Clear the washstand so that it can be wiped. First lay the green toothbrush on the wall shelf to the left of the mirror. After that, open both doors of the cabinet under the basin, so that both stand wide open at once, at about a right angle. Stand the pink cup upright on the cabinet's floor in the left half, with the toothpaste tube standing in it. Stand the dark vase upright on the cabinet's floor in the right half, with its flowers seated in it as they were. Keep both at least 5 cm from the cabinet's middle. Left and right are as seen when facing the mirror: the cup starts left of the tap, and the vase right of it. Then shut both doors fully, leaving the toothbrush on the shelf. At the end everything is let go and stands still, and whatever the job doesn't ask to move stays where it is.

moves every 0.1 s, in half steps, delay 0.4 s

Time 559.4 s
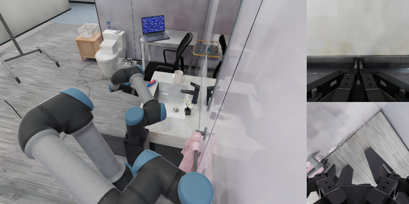C544 R520671283499600500420499439085 L491802586595521478478500403001

L503504495
L503504495
L503504495
L503504495
L503504495
L493504497
L484504500
L476504501
L466504505
L462504505
L459506508
L459506508
L457506510
L461500510
L465496509
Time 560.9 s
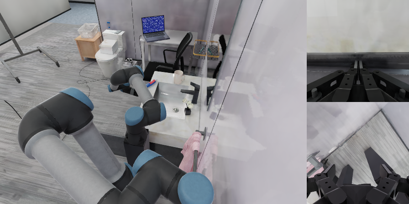C544 R520671283499600500420499439085 L487802587595521478477500403001

L477490505501500508499
L488484500504500516499
L501480496507500531499
L511478492511500545499
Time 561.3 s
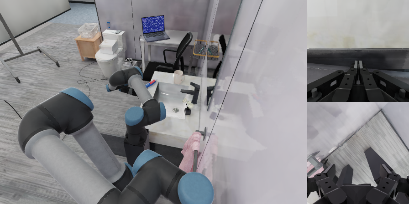C544 R520671283499600500420499439085 L483802588595521478477500403001

L521482489514500555499
L527488488515500559499
L529494488515500559499
L530498486514500557499
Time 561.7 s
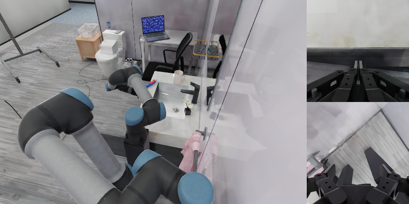C544 R520671283499600500420499439085 L482801588593529478477500403001

L527506488513500551499
L523512491510500543499
L515520494509500535499
L510526497508500529499
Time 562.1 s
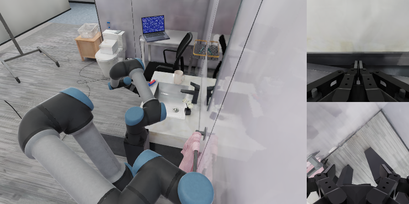C544 R520671283499600500420499439085 L485800586584551480477500403001

L497524505506498525499
L484518512505496521499
L473514520505496518499
L467510523504496516499
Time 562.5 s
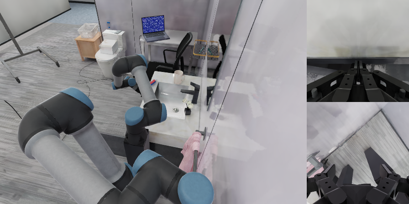C544 R520671283499600500420499439085 L488803585573566483477500403001

L470506529504494514499
L473504536502492512499
L476504542502490512499
L478504544502490512499
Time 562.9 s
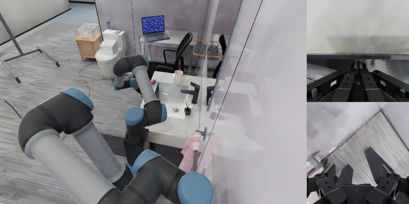C544 R520671283499600500420499439085 L486805587568572485479500402001

L480504545502488512499
L481504547502488512499
L483504547502488512499
L483504547502488512499
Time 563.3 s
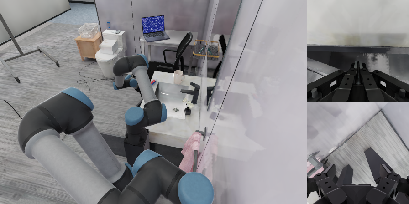C544 R520671283499600500420499439085 L483805592565575488482500402001

L481502547502488512499
L481502547501486510499
L479502548501486510499
L480502545501486510499
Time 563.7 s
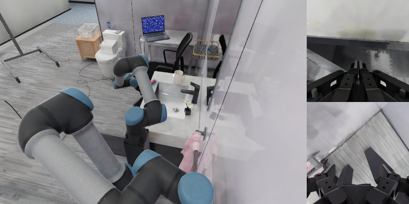C544 R520671283499600500420499439085 L481806597562578492487499401001

L478502546501486510499
L478500546501486510499
L479500548501484510499
L478500546501484508499
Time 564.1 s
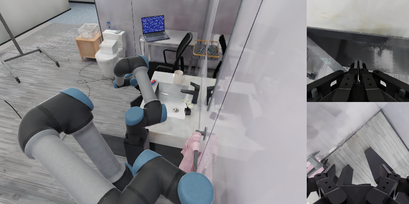C544 R520671283499600500420499439085 L479806602559580495493499400001

L478500546501484508499
L478500546501484508499
L479500548499484508499
L478500546499484508499
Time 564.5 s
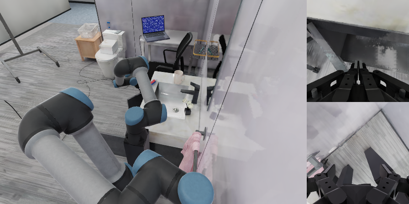C544 R520671283499600500420499439085 L477806608556583500500500400001

L478502546499484508499
L478502546499484508499
L479502548501484508499
L480500545501484506499
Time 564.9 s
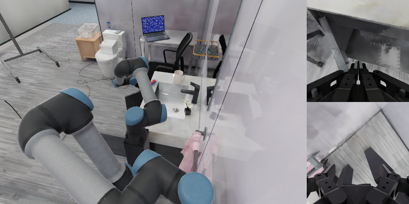C544 R520671283499600500420499439085 L475806613554584503506500400001

L480500545501482506499
L480500545501482504499
L479500548500482502499
L479500548500482502499
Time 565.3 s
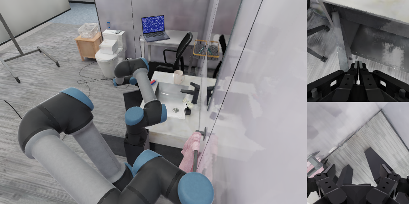C544 R520671283499600500420499439085 L472806619551586507513500401001

L479500548500482502499
L477500548500480500499
L477500548500480500499
L476500546500480500499
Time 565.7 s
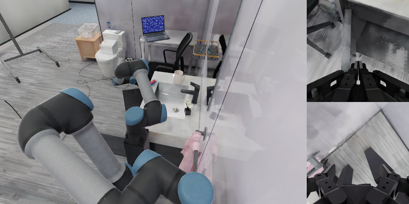C544 R520671283499600500420499439085 L470806624549586510520500402001

L476500546500482500499
L476500546500482500499
L477500548500484500499
L476500546500484500499
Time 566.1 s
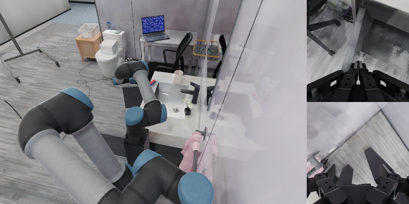C544 R520671283499600500420499439085 L468806629548586513527500404001

L480488531500488500499
L484476516500492502499
L486466502
L490470497
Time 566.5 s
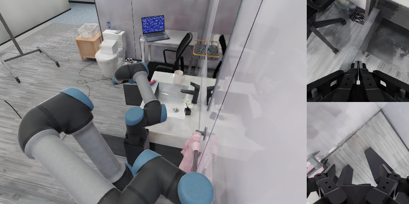C544 R520671283499600500420499439085 L466806635547586517534500406001

L491462493
L490460489
L490454487
L490462489
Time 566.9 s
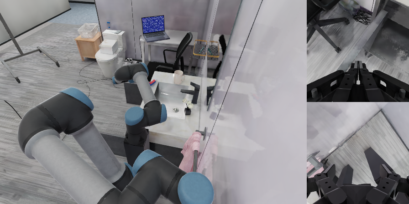C544 R520671283499600500420499439085 L465804637547587518537499407001

L491458493502500500540
L493456497502500500540
L494450499502500500540
L494458501500500500540
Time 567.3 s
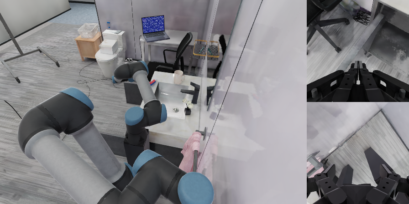C544 R520671283499600500420499439085 L465800635547587518537499407001

L494468501500500500540
L494478501500500500537
L494486499500500500527
L496490499500500500526
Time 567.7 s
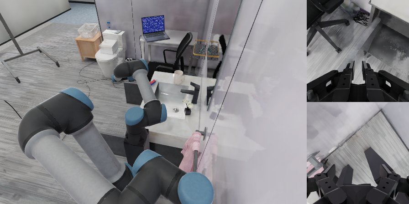C544 R520671283499600500420499439085 L464796635547587518537500407031

L496492499500500500513
L496492501
L496492501
L496494501
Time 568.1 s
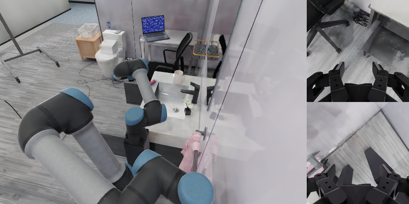C544 R520671283499600500420499439085 L464794635547587518537499407067

L496494501
L496494501
L496494501
L496496501
L498496500
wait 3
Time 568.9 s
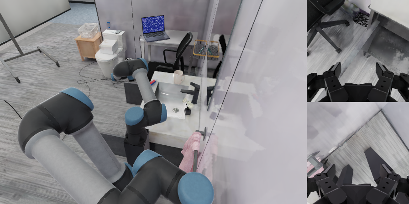C544 R520671283499600500420499439085 L464794635547586518537499407068

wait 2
L501492496500498502500
L502468488499494504500
L506432471495488509500
L511392448490482514500
L519356420486476518500
L525328391485472520500
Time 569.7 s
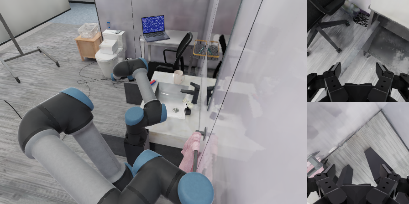C544 R520671283499600500420499439085 L464793635547587518537500407068

L529314364485468524500
L532312342487464524500
L534324329487464524500
L532344332491466523500
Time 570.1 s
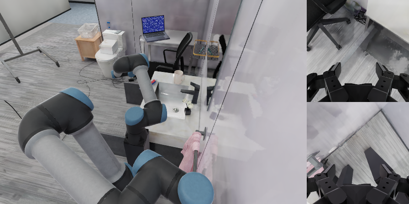C544 R520671283499600500420499439085 L465776626539590518546498411068

L528374346493470519500
L523408379494478515500
L515442419497486510500
L509468452499492506500
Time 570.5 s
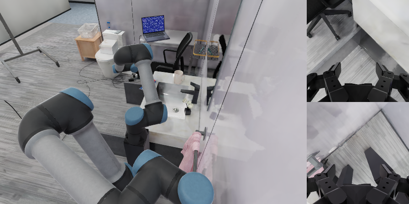C544 R520671283499600500420499439085 L468757610529594518557498418068

L506484475
L504494489
L503498495
hold
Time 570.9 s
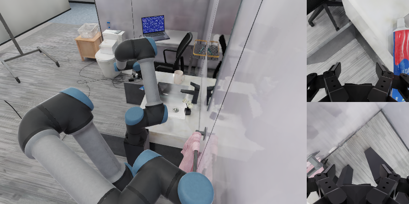C544 R520671283499600500420499439085 L471746596521596518564500423068

L510490470496498503500
L528470403491498509500
L547452336486498514500
L550450317484498516500
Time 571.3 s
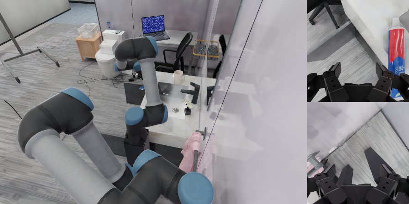C544 R520671283499600500420499439085 L471745595521596518565500424068

L541462349488498514500
L525476397491498509500
L514488441497500505500
L508496471
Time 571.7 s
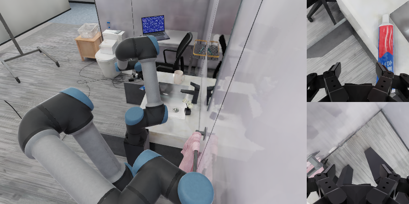C544 R520671283499600500420499439085 L475740580516598514565500424068

L504498487
L503500493
hold
hold
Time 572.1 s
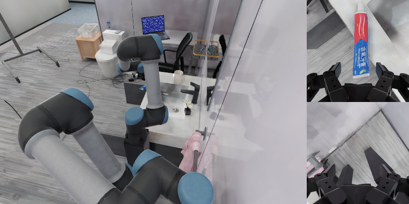C544 R520671283499600500420499439085 L477738570513598512566500425068

hold
hold
L505536505
L512602510
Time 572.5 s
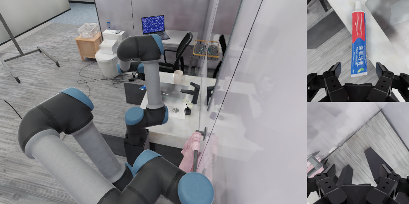C544 R520671283499600500420499439085 L478738570513598512566500425068

L516636512
L513622508
L511590504
L506554501
L504530499
L502516498
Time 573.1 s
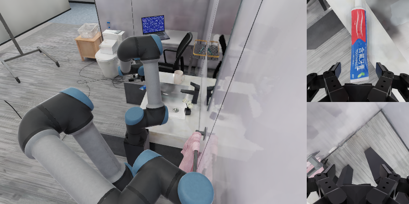C544 R520671283499600500420499439085 L479749571513598512565501424068

L500510498
L500506498
L500504498
hold
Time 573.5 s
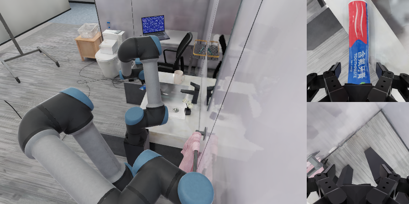C544 R520671283499600500420499439085 L480755571513598512565501424068

hold
hold
hold
hold
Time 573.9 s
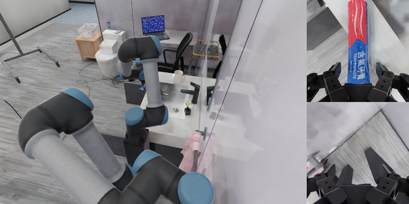C544 R520671283499600500420499439085 L480755571513598512566500424068

L500500500498498500460
L500500500498498500460
L500500500500498500460
L498498502500500500460
L498498502500500500460
L498498502500500500460
L498498502500500500460
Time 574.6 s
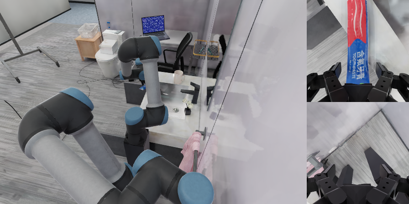C544 R520671283499600500420499439085 L480756571513599511566500425053

L498498502500500500460
hold
hold
hold
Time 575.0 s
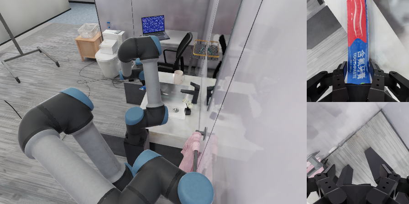C544 R520671283499600500420499439085 L480756571513599511566500425043

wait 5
L500498502
hold
L500486502
L500474502
L500462502
L500466502
L500462500
L502458500
L502454500
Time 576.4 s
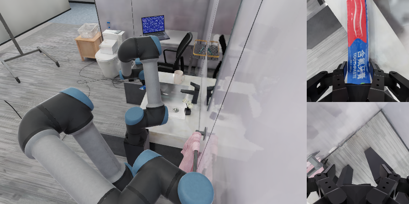C544 R520671283499600500420499439085 L480753571513599511566499425043

L500462502
L500460502
L500458502
L500452502
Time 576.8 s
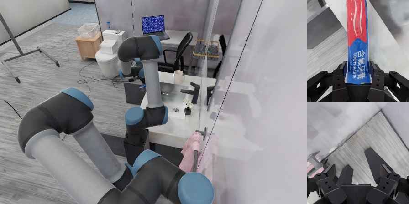C544 R520671283499600500420499439085 L480750571513599511566499425043

L500460500
L502470500
L502480500
L500488500
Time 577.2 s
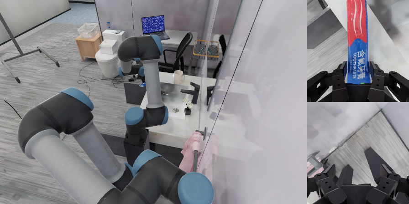C544 R520671283499600500420499439085 L480745571513599511566499425043

L500492502
L500494502
L500496502
L500496502
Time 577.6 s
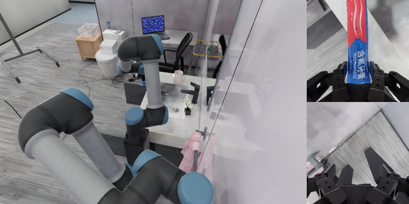C544 R520671283499600500420499439085 L480742571513599511566499425043

L500496502
L502496500
L502496500
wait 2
L504496501500498498490
L517488504497490492490
L533478507491480481490
L552462513484466470490
L573444518476452459490
L592424521467438450490
L604402521457428444490
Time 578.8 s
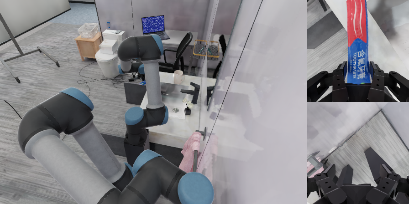C544 R520671283499600500420499439085 L480741571514598511568498426043

L614380522449420439490
L620362521440414438490
L620346521432412437490
L616334522429414440490
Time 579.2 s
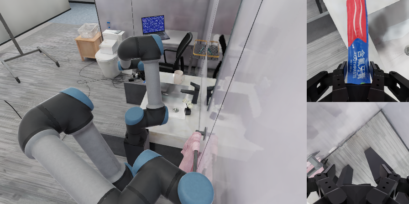C544 R520671283499600500420499439085 L489735573530595505579478443043

L608330521427418444490
L596334520428426448490
L582348518433436455490
L565370515444448464490
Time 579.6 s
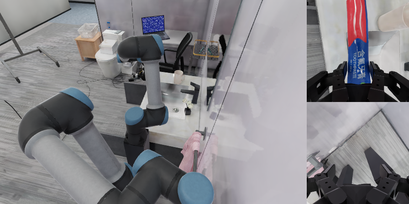C544 R520671283499600500420499439085 L503718576553584497583447483043

L548402511458462474490
L531434508471476482490
L519460505484486490490
L510478503491494495490
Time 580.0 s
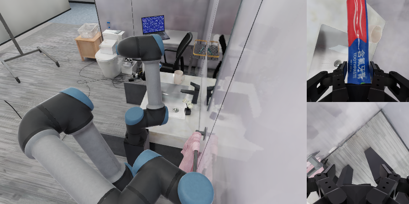C544 R520671283499600500420499439085 L514700578571570493569432524043

L506488501
L504494501
L504496501
L504498501
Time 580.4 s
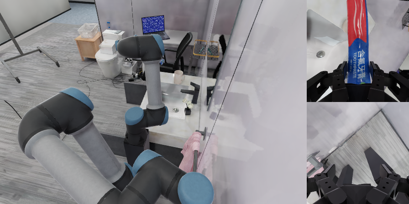C544 R520671283499600500420499439085 L517692579576564493561431538043

hold
hold
L512498502495498495490
L538494509478490489490
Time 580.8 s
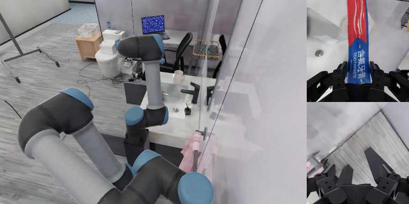C544 R520671283499600500420499439085 L518691579577564493561431539043

L578488519452482479490
L619480529425470470490
L657474540398462464490
L683472548377458463490
L692474553366458465490
L687480552364460469490
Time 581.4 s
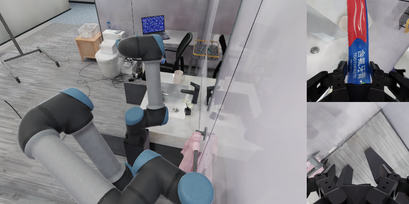C544 R520671283499600500420499439085 L524690580581558490555433550043

L664488547375466478490
L627494538403474484490
L585498526434484491490
L549502515461490496490
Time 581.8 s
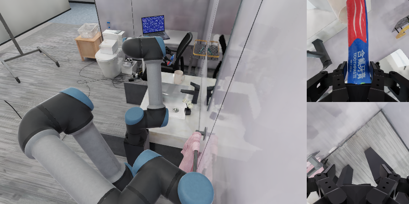C544 R520671283499600500420499439085 L545686586591537480535461585043

L525504508479496497490
L511504504490498497490
L504504501
L500504502
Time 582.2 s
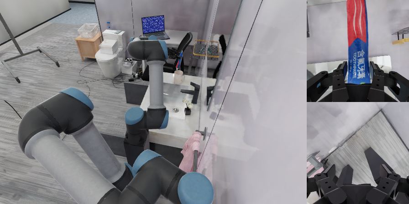C544 R520671283499600500420499439085 L560685590595523478524494597043

L500504500
L500504500
L500504500
L500504500
